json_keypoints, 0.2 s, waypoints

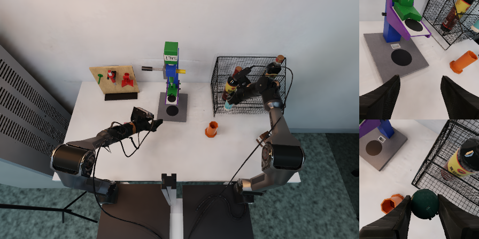R 383 -256 233, 38 27 -88, 58 -81 0, 36. L 314 97 139, 55 -68 -48, -59 -73 36, 55. Camera -110 0 965, 46 -2 -89, 0 -100 2
{"right": {"points": [337.8, -288.7, 338.7, 366.8, -233.1, 232.6, 399.3, -278.4, 232.4]}, "left": {"points": [248.0, 178.6, 196.7, 292.6, 69.7, 152.5, 336.4, 124.1, 125.8]}}

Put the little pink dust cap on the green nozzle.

{"right": {"points": [346.2, -318.0, 338.4, 386.2, -273.3, 232.5, 406.2, -309.5, 232.8]}, "left": {"points": [247.1, 181.1, 194.5, 300.3, 77.6, 147.4, 336.2, 135.7, 118.5]}}
